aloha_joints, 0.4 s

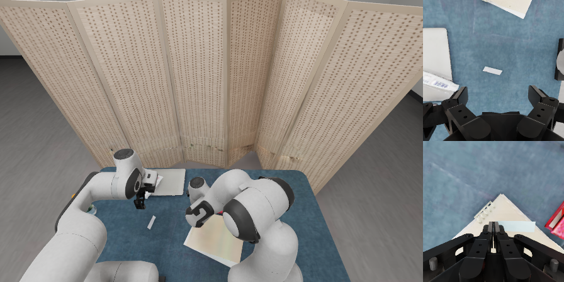R joints 5 10 27 -149 -12 158 -25, 357 0 70, 0 0 -100, 40 -92 0, 1. L joints 0 -40 0 -154 0 113 44, 326 250 306, -3 0 -100, -100 -1 3, 85. Camera -116 -64 1161, 70 -1 -72, -1 -100 0
[-0.006, -0.697, 0.003, -2.696, 0.004, 1.976, 0.776, 1.00, 0.093, 0.183, 0.477, -2.605, -0.213, 2.760, -0.430, 0.02]

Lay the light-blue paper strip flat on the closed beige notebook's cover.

[-0.006, -0.697, 0.003, -2.696, 0.004, 1.976, 0.776, 1.00, 0.125, 0.140, 0.468, -2.729, -0.213, 2.845, -0.232, 0.00]
